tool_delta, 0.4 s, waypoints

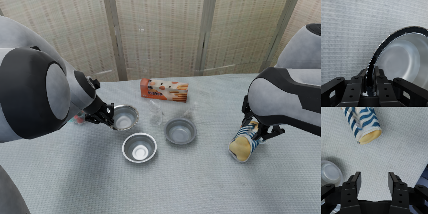R 257 529 385, -9 99 9, 40 12 -91, 40. L -216 705 556, 34 94 8, 92 -35 18, 7. Camera 794, -1 75 67, 100 1 0

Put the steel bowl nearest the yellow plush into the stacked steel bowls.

R489407595510486440499 L388546499510498499494
